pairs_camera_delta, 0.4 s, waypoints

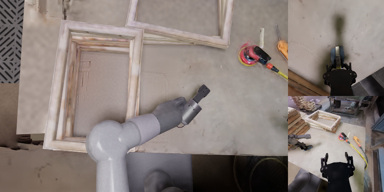R 577 78 899, -34 -68 65, 93 -36 10, 71. L 165 75 1153, 1 5 100, 74 67 -4, 18. Camera 1164, 7 -12 -99

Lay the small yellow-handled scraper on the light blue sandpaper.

L: position x=+0 y=+0 z=+2 rotation rx=+0.1 ry=-0.1 rz=+0.0 grip=+18
